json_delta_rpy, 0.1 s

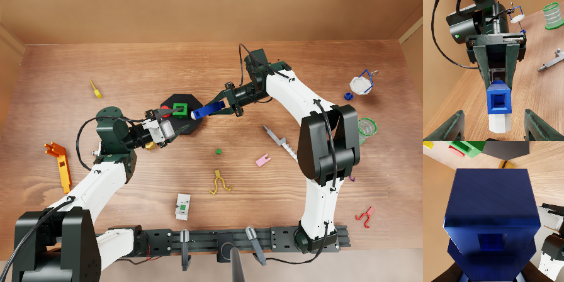R 381 25 146, -21 91 -35, -84 -35 -41, 26. L 329 105 195, 45 -88 -15, -83 -34 -45, 47. Camera 61 25 785, 32 0 -95, -2 -100 -1

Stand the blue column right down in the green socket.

{"right": {"position": {"x": -0.4, "y": 0.1, "z": 2.5}, "rotation": {"roll": 0.2, "pitch": -0.1, "yaw": 0.0}, "grip": 0.15}}
